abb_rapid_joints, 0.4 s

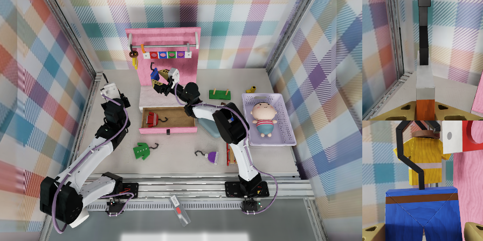R joints 36 129 86 64 -25 10, 461 112 280, 44 84 31, 89 -46 -1, 54. L joints -21 60 42 12 -45 -4, 353 294 312, 91 40 -8, 40 -91 1, 10. Camera -161 1 954, 50 0 -87, -1 -100 -1
T_ROB_R: MoveAbsJ [36.3,129.0,85.9,63.8,-25.4,9.7], vmax, fine, tool0;
T_ROB_R: g_MoveTo 54.4;
T_ROB_L: MoveAbsJ [-21.3,60.1,42.2,12.4,-45.4,-3.8], vmax, fine, tool0;
T_ROB_L: g_MoveTo 9.5;

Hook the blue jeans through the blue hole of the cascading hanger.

T_ROB_R: MoveAbsJ [33.8,129.8,87.3,64.0,-25.4,9.8], vmax, fine, tool0;
T_ROB_R: g_MoveTo 13.7;
T_ROB_L: g_MoveTo 0.0;
